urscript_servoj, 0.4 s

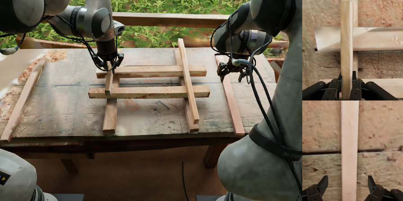R joints -7 30 -4 -115 1 145 -11, 590 -420 61, -1 -2 -100, -1 -100 2, 81. L joints -18 23 2 -115 -4 137 -16, 577 137 124, -2 -3 -100, 3 -100 2, 21. Camera -180 -37 797, 66 -1 -75, 1 -100 2
servoj([-0.1243, 0.5188, -0.0621, -2.0137, 0.0164, 2.5222, -0.1958]) # right
rq_move(24) # right
servoj([-0.3155, 0.3967, 0.0415, -2.0090, -0.0645, 2.3867, -0.2728]) # left
rq_move(195) # left

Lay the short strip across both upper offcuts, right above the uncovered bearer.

servoj([-0.1419, 0.5464, -0.0505, -1.9960, 0.0412, 2.5337, -0.2067]) # right
rq_move(23) # right
servoj([-0.3442, 0.4164, 0.0541, -1.9872, -0.0350, 2.4009, -0.3256]) # left
rq_move(255) # left
